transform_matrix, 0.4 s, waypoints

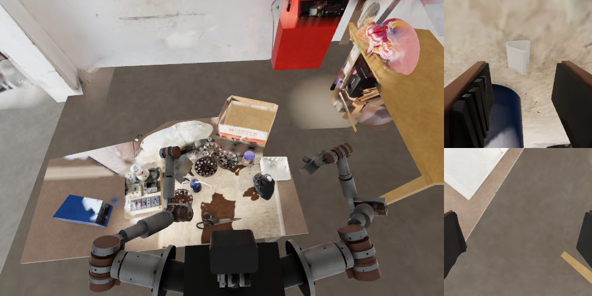R 466 -451 173, 28 2 -96, 62 -77 16, 72. L 486 222 32, -14 -35 -93, 87 -48 5, 36. Camera -33 14 1336, 48 0 -88, -4 -100 -2
right matrix: 0.734 0.621 0.275 0.466 0.641 -0.767 0.022 -0.451 0.225 0.160 -0.961 0.173; gripper: 0.072
left matrix: 0.466 0.874 -0.137 0.486 0.803 -0.483 -0.348 0.222 -0.371 0.052 -0.927 0.032; gripper: 0.036

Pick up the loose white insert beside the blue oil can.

right matrix: 0.734 0.621 0.274 0.466 0.641 -0.767 0.022 -0.452 0.223 0.160 -0.962 0.173
left matrix: 0.466 0.875 -0.130 0.482 0.803 -0.480 -0.353 0.223 -0.371 0.060 -0.926 0.018
